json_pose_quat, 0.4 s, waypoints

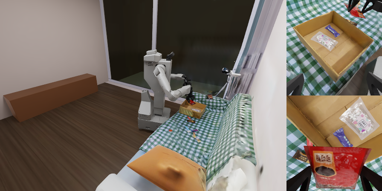R 477 -115 232, 23 4 -97, 75 62 20, 70. L 427 193 323, 34 -75 -57, -88 -46 9, 89. Base. Camera 313 -1976 1154, -26 86 -43, 96 29 0
{"right": {"position": [0.477, -0.115, 0.232], "rotation": [0.094, 0.428, 0.896, 0.069], "gripper": 0.070}, "left": {"position": [0.427, 0.193, 0.323], "rotation": [0.274, 0.769, -0.439, 0.375], "gripper": 0.089}, "base": [0.000, 0.000, 0.000]}

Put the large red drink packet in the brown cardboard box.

{"right": {"position": [0.473, -0.058, 0.195], "rotation": [0.108, 0.535, 0.834, 0.079], "gripper": 0.064}, "left": {"rotation": [0.275, 0.769, -0.438, 0.375]}}
